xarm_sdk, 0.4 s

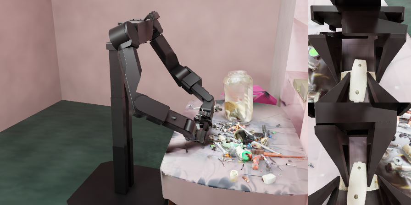R 502 -93 18, 12 84 -53, 99 -14 0, 61. L 503 -84 27, -11 -77 -63, -99 13 1, 26. Base. Camera 744 -1665 798, -29 89 -34, 95 30 0
right.set_servo_cartesian([502.1, -93.2, 18.2, 179.5, -58.2, 82.6])
right.set_gripper_position(516)
left.set_servo_cartesian([502.6, -84.2, 27.0, 179.3, -50.8, -97.1])
left.set_gripper_position(221)
base.move(0.0, 0.0, 0.0)

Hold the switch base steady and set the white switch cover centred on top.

right.set_servo_cartesian([502.1, -93.3, 18.3, 179.5, -58.3, 82.6])
right.set_gripper_position(478)
left.set_servo_cartesian([502.7, -83.4, 25.3, 179.4, -50.6, -97.3])
left.set_gripper_position(183)
base.move(-0.2, 0.0, 0.0)
